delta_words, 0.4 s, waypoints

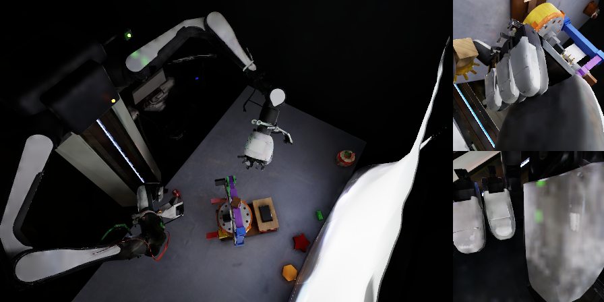R -215 908 319, 51 70 50, 70 -1 -71, 31, tips 11 98 78, 9 42 83, 20 74 15, 38 74 5, 55 71 -2. L 102 828 439, -28 94 17, -27 9 -96, 16, tips 23 -91 74, 22 -48 74, 18 -72 14, 37 -71 2, 52 -70 -7. Camera 951, 0 87 49, 100 0 0

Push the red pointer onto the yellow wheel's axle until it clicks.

R right 0 open 6t500499500 L right 15 up 36 near 129 tipnear 5 ccw 16 tipleft 19 close 16l500500500
